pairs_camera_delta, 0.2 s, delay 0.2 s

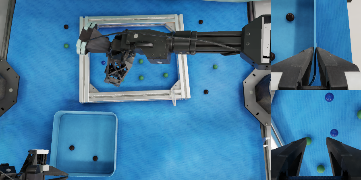R -61 -74 749, -24 18 96, 29 -93 24, 27. L -207 248 686, 71 16 69, -2 98 -21, 3. Camera 791, 3 -21 -98

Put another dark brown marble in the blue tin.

R: position x=+24 y=-44 z=+19 rotation rx=+1.4 ry=+1.6 rz=+1.8 grip=+1 | L: position x=+0 y=+0 z=+0 rotation rx=+0.1 ry=+0.0 rz=+0.0 grip=-3
